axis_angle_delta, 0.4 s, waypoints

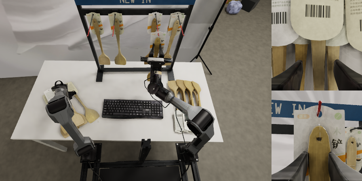R 445 -89 471, 91 -6 40, -8 -100 1, 27. L 344 541 45, 11 32 -94, 58 -79 -20, 45. Camera -146 24 1016, 51 0 -86, 0 -100 0

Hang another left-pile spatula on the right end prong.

right position: 0.1 0.1 -0.1; rotation: 0.34 0.58 0.74 0.7; gripper: 0.0
left position: -0.4 -0.1 -0.4; rotation: -0.37 0.93 0.01 0.9
